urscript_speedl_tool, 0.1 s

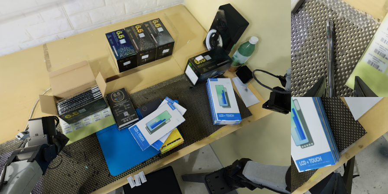R 444 544 237, -12 96 24, 93 20 -31, 0. L -355 640 117, -40 87 28, 54 -2 84, 32. Camera 701, 0 90 45, 100 0 0

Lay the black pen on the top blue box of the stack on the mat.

speedl(in_tool([0.000, 0.000, 0.000, 0.00, 0.00, 0.00]), a=5) # right
rq_move(255) # right
speedl(in_tool([-0.003, -0.005, -0.002, 0.00, 0.00, 0.00]), a=5) # left
rq_move(173) # left
